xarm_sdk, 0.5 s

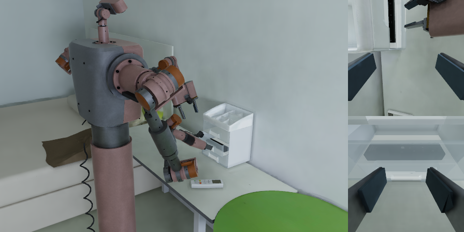R 507 -49 102, 86 -3 -50, -4 -100 0, 52. L 489 70 248, 21 -26 -94, -97 3 -23, 78. Camera -546 -1219 837, 55 76 -34, 81 -59 0
right.set_servo_cartesian([507.3, -49.1, 101.6, -179.7, -59.7, -2.6])
right.set_gripper_position(568)
left.set_servo_cartesian([489.5, 70.5, 247.9, -166.5, -14.5, -95.3])
left.set_gripper_position(850)

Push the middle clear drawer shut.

right.set_servo_cartesian([548.2, -49.4, 104.4, -179.5, -59.7, -2.9])
right.set_gripper_position(569)
left.set_servo_cartesian([487.9, 67.2, 246.7, -166.4, -14.6, -95.5])
